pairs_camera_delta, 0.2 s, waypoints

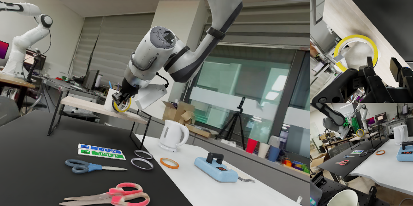R -138 -9 639, -46 44 77, -64 44 -63, 34. Camera 264, 30 -95 0

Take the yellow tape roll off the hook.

position x=-5 y=+0 z=+4 rotation rx=+1.1 ry=+0.0 rz=-0.1 grip=+1
